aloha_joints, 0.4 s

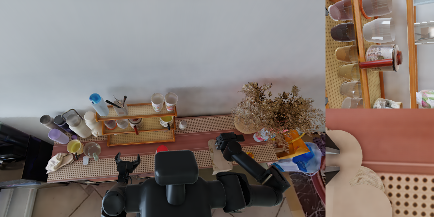R joints 8 -63 23 -119 -148 -31 -74, 308 -370 244, 0 0 -100, -100 -8 0, 20. L joints 71 9 7 -148 7 2 -2, 250 237 409, 95 -12 -29, -13 -99 -2, 107. Camera 6 55 1490, 44 -3 -90, -4 -100 1
[1.247, 0.159, 0.115, -2.590, 0.118, 0.038, -0.038, 1.00, 0.147, -1.105, 0.396, -2.071, -2.589, -0.548, -1.290, 0.19]

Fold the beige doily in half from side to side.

[1.247, 0.159, 0.115, -2.590, 0.118, 0.038, -0.038, 1.00, 0.055, -1.061, 0.435, -2.004, -2.565, -0.512, -1.332, 0.19]
